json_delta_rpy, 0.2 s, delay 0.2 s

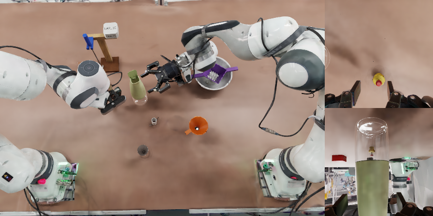R 355 90 151, -39 89 -23, -92 -40 0, 81. L 297 263 60, 0 0 -100, -59 81 0, 46. Camera -82 9 1055, 33 0 -94, -1 -100 -1

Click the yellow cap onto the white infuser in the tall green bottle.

{"right": {"position": {"x": -4.8, "y": 10.3, "z": -3.1}}, "left": {"position": {"x": 0.6, "y": -0.3, "z": -9.4}, "rotation": {"roll": 0.1, "pitch": 0.0, "yaw": -0.1}}}
